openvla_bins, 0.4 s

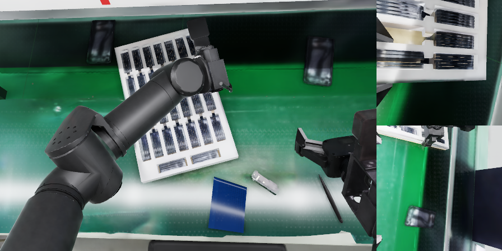R 278 -1 652, -7 -58 81, 99 -14 -2, 107. L 44 -143 918, -4 -8 100, 97 -26 2, 52. Camera 853, -8 -32 -95

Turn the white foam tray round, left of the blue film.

128 128 128 128 128 128 255 128 128 128 128 128 128 27
